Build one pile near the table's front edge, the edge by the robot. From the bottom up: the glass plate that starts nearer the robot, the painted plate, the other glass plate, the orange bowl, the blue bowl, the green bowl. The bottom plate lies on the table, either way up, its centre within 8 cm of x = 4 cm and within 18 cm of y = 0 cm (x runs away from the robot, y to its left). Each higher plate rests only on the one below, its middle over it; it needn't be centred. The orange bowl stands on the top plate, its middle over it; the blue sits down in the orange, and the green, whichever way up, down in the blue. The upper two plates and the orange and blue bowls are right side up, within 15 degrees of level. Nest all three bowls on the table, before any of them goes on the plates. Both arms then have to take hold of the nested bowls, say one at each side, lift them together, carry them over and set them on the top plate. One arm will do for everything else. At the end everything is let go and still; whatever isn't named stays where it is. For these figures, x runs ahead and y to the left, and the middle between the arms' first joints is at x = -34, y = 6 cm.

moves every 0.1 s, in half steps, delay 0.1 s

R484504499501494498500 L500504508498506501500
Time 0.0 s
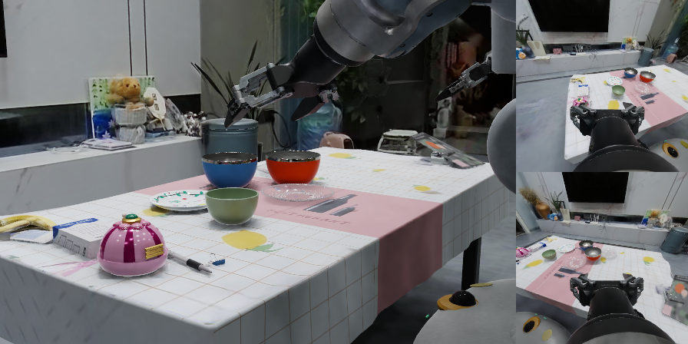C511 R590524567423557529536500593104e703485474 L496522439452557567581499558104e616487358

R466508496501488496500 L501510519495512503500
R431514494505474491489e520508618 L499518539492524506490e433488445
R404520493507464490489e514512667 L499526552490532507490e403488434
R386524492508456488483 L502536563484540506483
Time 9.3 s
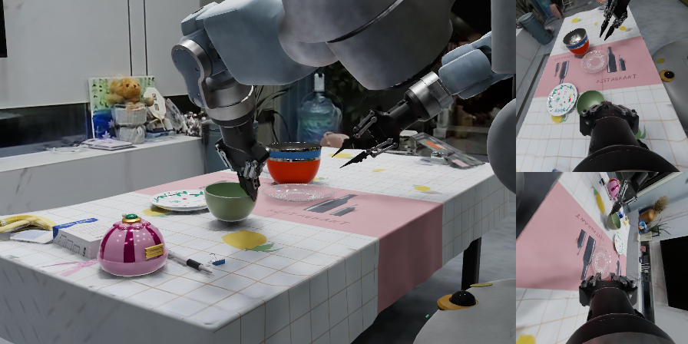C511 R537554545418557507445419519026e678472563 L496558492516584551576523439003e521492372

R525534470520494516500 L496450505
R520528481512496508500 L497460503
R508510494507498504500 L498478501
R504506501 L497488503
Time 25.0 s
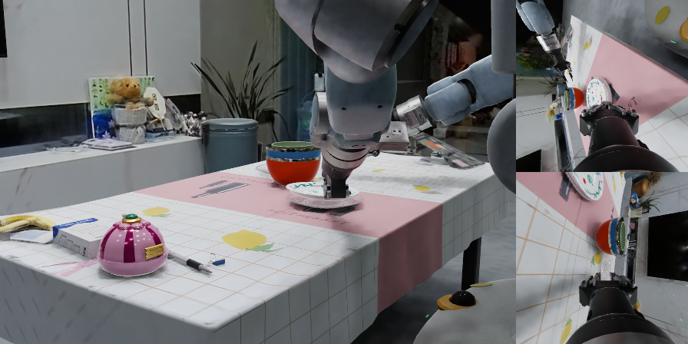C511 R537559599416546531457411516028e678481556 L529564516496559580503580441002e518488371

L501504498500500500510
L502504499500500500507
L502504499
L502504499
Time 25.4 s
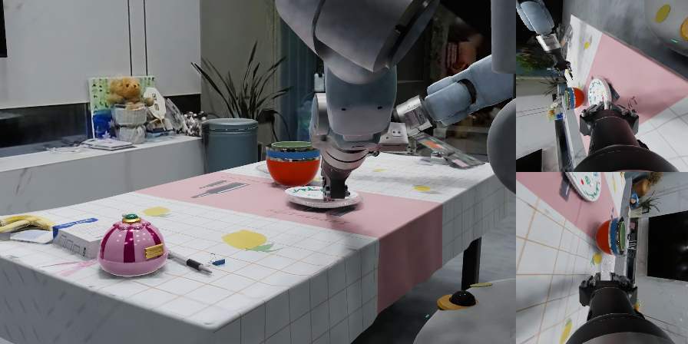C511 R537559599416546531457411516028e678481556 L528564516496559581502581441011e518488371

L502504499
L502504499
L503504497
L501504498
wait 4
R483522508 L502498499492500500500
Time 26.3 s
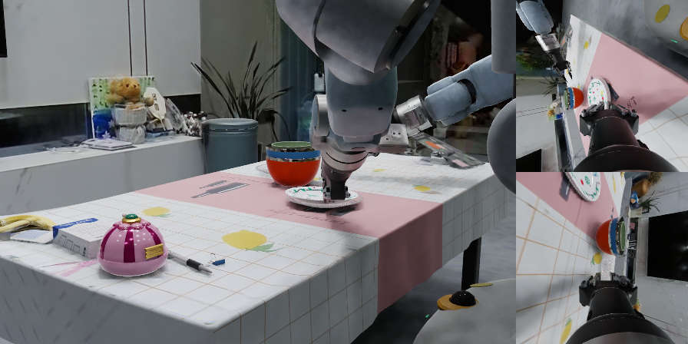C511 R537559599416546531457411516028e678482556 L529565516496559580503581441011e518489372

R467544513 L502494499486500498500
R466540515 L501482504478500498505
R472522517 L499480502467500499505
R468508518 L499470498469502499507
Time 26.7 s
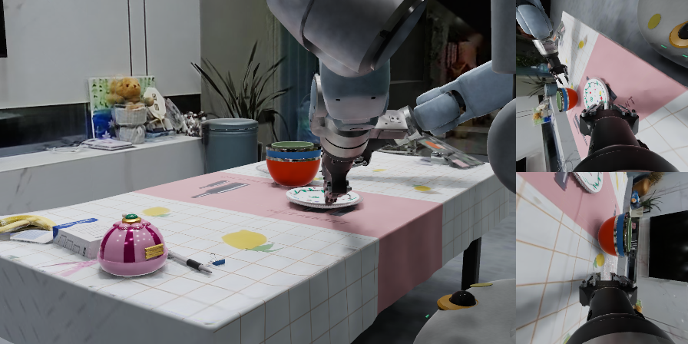C511 R531565601416545531457411516028e672488555 L529566514497572570504570429014e516488375

R464506515 L499464489475502501505
R479504508500500500471 L484462489487498496509
R496502505500500500471 L476460495495494488507
R502502501500500500483 L442472512498486479520
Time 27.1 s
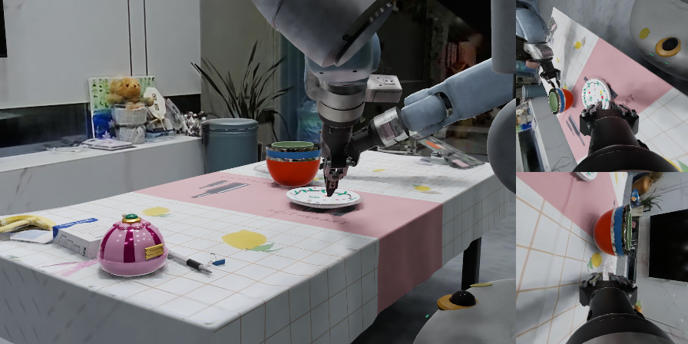C511 R526566603416545531458411516010e667491555 L529560512500582558507558419022e511487381

L421476535501480469517
L393486552499474462530
L384492562498474458522e497526562
R500488500 L377494566498472458532e497528576
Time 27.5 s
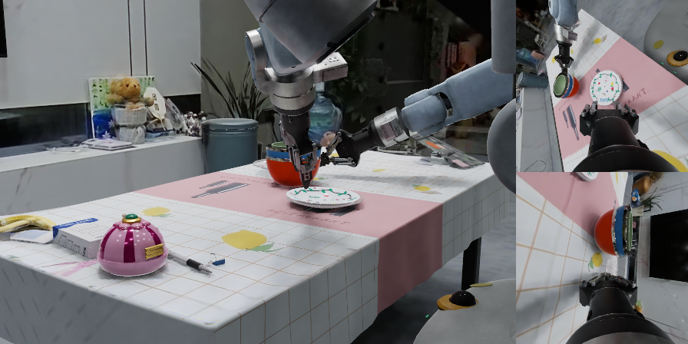C511 R526566603416546531457411516003e667491555 L515555520514580558532551420051e509487387

R500476500 L380496563498470456523
R500464500 L388496557497474460529
R500460500 L396498551497476462519
R500468500 L423500536498482472517
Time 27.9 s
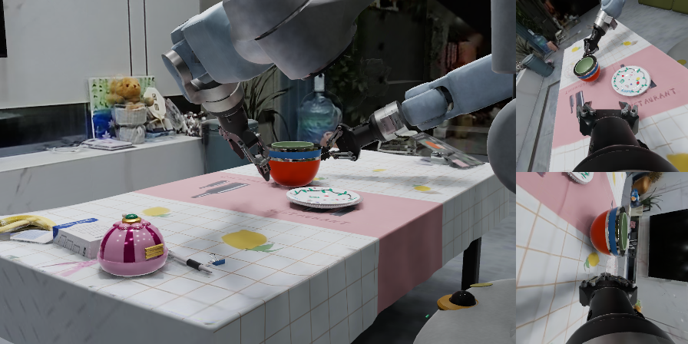C511 R526561603417546531457411516003e668489556 L495554533529574561560535428087e507491403

R500474500 L444502521497486482509
R500486500 L473502507498494491505
R500494500 L489498503
hold
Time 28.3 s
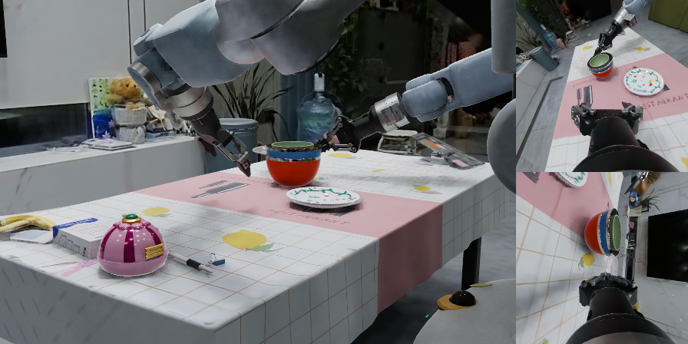C511 R526557603416545531458411516003e670487557 L486554538533571562569528433100e506490413

hold
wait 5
R500486500
R500472500500498500498
R498440499500494500498
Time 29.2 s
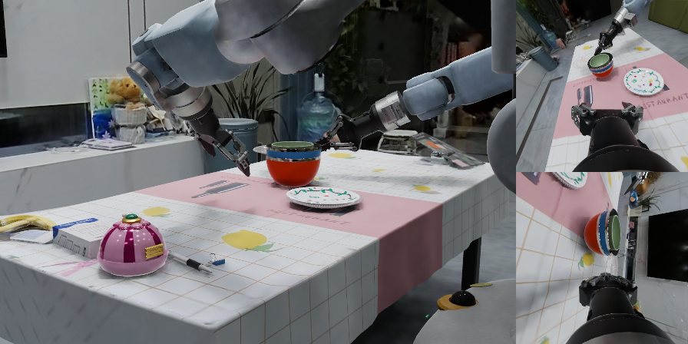C511 R526556603417546531457411516003e671486558 L486554538533571562569527433100e506490413

R496418499500492500498
R496410484502490501498
R499418466502488501498
R509448434500488500498
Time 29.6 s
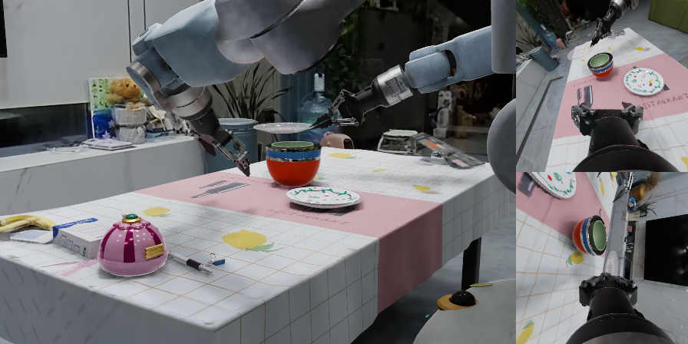C511 R527541602415546526456411514003e675478561 L486554538533571562569527433100e506490413

R515472413500488500498
R519492393498486499498
R520496389498488499498e531486486
R521500385498488499498e530492484
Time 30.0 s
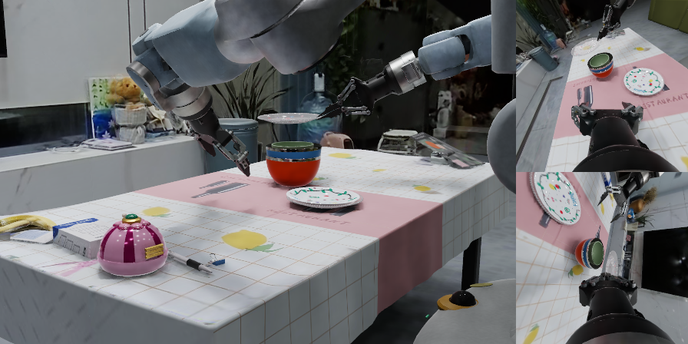C511 R530535585414547519454412510003e681471562 L486554538533571562569527433100e506490413

R521500383498488499498
R522498388500488500498
R523498386500488500498
R522510390498488499498
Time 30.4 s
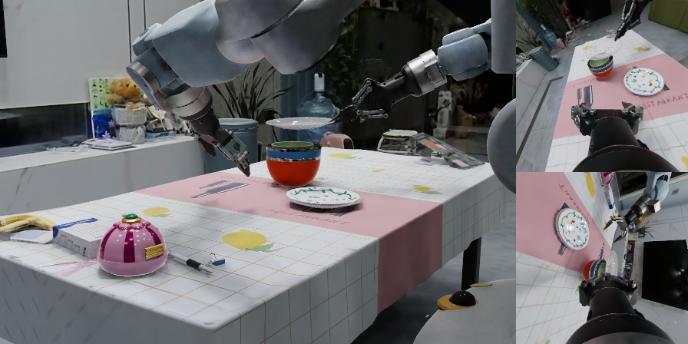C511 R535536562413548513453412506003e686469559 L486554538533571562569527433100e506490413

R521518394498488499498
R519542408498488499498
R517558413498488499498
R516578430499490498498
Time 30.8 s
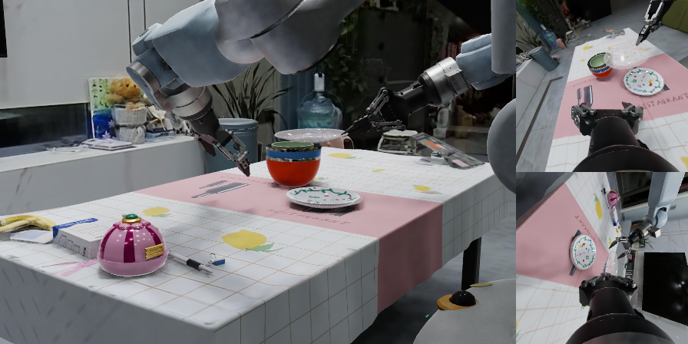C511 R539541542412548505452412502003e688471556 L486554538533571562569527433100e506490413

R514584437499492498498e501554461
R513580456499494498498e499550462
R510572465
R506554487
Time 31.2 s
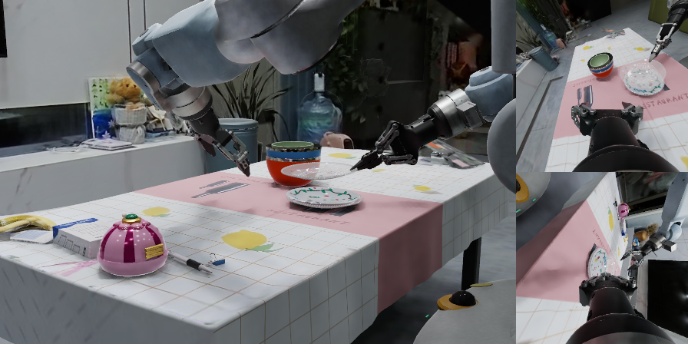C511 R541556531413549500451413500003e688480550 L486554538533571562569527433100e506490413

R504540493500498500498
R501524498
R499514498
R497504497499500502514
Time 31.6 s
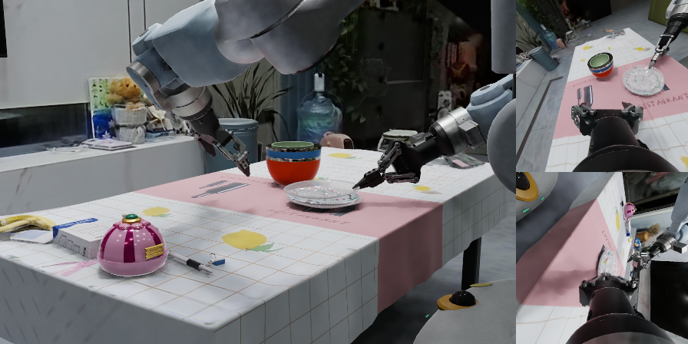C511 R542564530413549499451413500003e687483548 L486554538533571562569527433100e506490413

R496500499499500502509
R499500498500500500506
hold
hold
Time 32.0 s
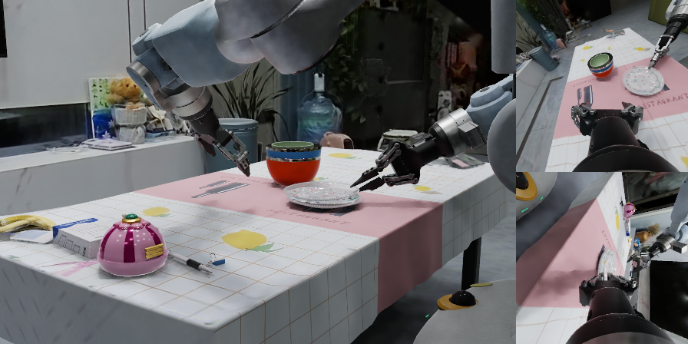C511 R542564530413549499451413500011e686484548 L486554538533571562569527433100e506490414

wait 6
R500498500500500494500 L511500514
R500496500500500487500 L521500527
R496488501501500475500 L544498557
R495484503500500465500 L559498576
R494474500500498463507 L570496587
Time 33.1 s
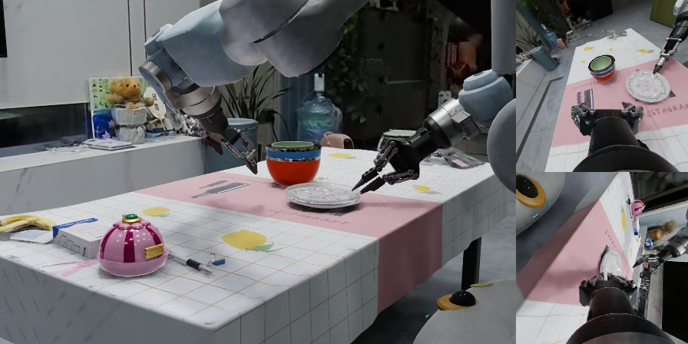C511 R543565529422563500437422500011e684484550 L491554545532571562569527433100e507491418

R498476501500498463507 L567498584
R504470499500500473507 L549502562
R513466500499500481500 L532502541
R518460516495502488507 L508504515
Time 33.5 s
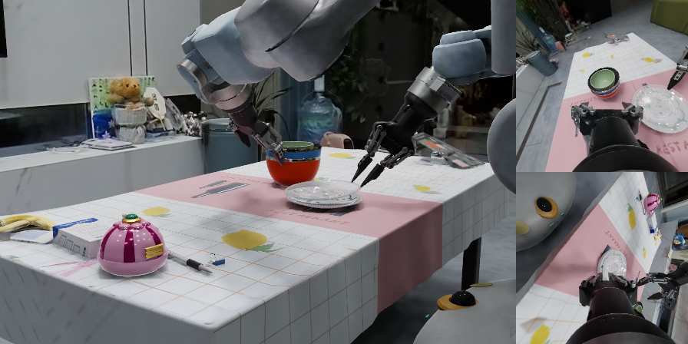C511 R545561529440580499420440500019e677484555 L503553561533571562568527432100e510492429

R512448539490506497506 L503502505
R499442568484510499515
R485438587478514498512
R471440612477518500520e492486514
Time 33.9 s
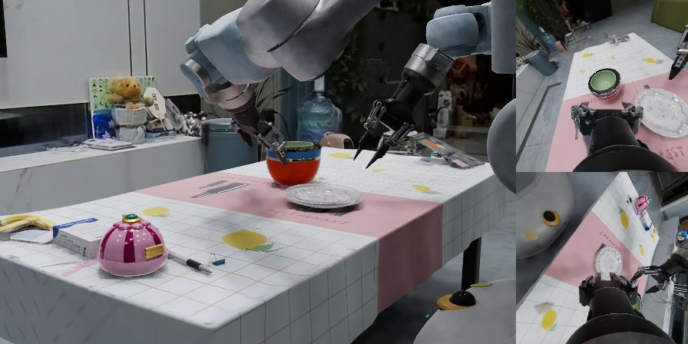C511 R546550537443582492418444511031e677479559 L504553562533571562569527433100e510492431

R468444618475520499515e482500511
R468462624471522498522
R463470627471522500516
R465488634471522498522
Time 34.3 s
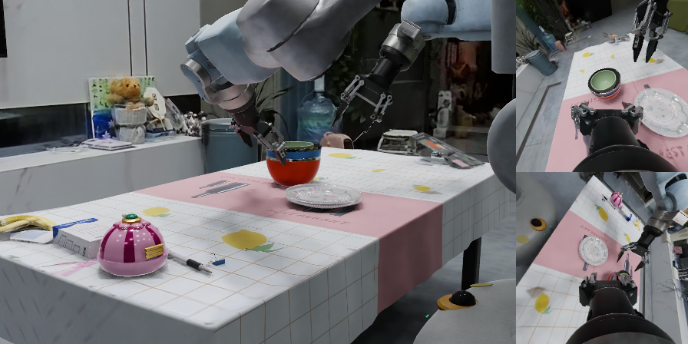C511 R540540558443580482420450533055e673478562 L504553562533571562569527433100e510492431

R463498633471522498515
R469518620470522497521 Le491492495
R474532605470522497515 Le491490495
R485556573472520496519 L497502495
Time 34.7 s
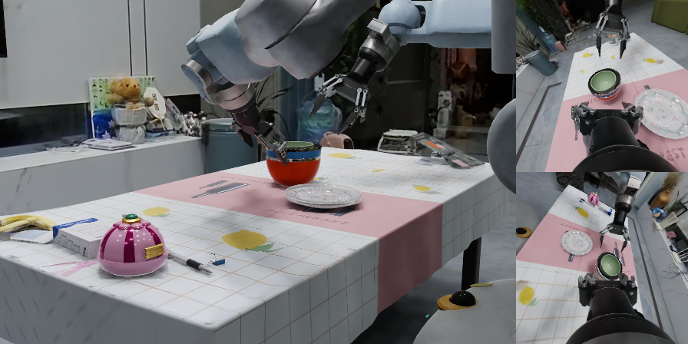C511 R533539579441576474424459551076e662483565 L504553562533571562569527433100e510492431

R493570546474518497513
R501564519480512496512
R504548509486508498506
R501522504494504500500
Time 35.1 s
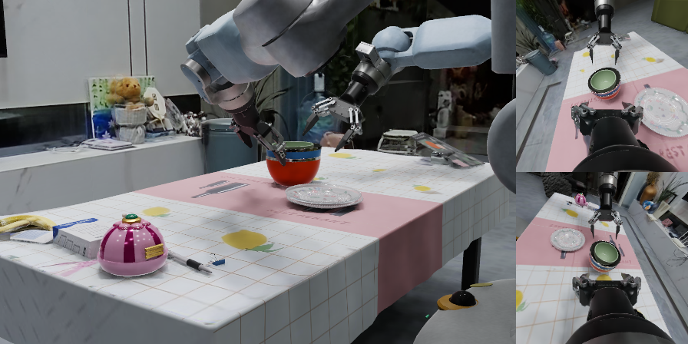C511 R531552589439572467431471566098e652488564 L504553562533571562568528433100e509491430

R503510503
hold
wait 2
R484522489 L511522518
R467542478 L523544536
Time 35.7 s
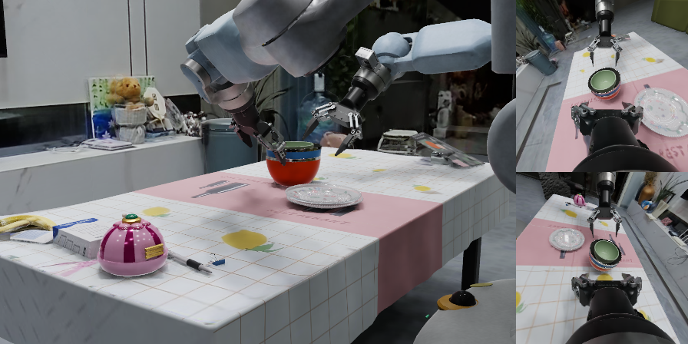C511 R530554589438571467431472567099e650489563 L504554562532571562569528433100e509491431

R474536476 L522538525
R479524486498500499494 L515530519498500499493
R474522490500502500494 L511528526499498502493
R474520482500500500486 L517520526500500500486
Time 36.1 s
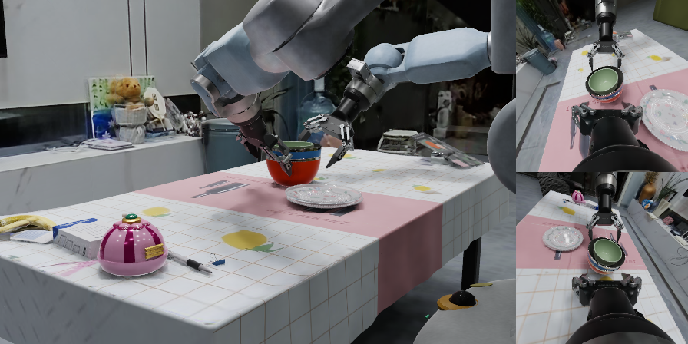C511 R525561585438571467432472567097e646492561 L508560568532571562569528433097e512492436

R485512487500500500489 L512512516500500500490
R491504495500500500488 L504506507498500501489e493490508
R493502494500500500493 L508502507500500500493e492488506
R493500490500500500490 L507498506500502500490
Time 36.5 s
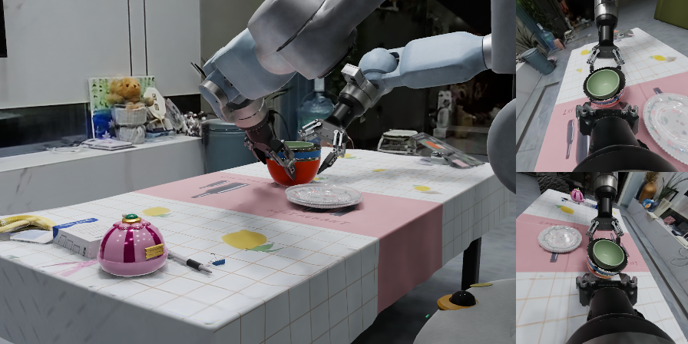C511 R522563583438571467432472567084e644493560 L510563571532571562569527433085e513492440

R494500486500500500491 L511498505500502500490
R492498483498498499489 L515496506500502500489
R491498481498498501490 L520494510502502501490
R490498476498498501486 L522494511502502501487
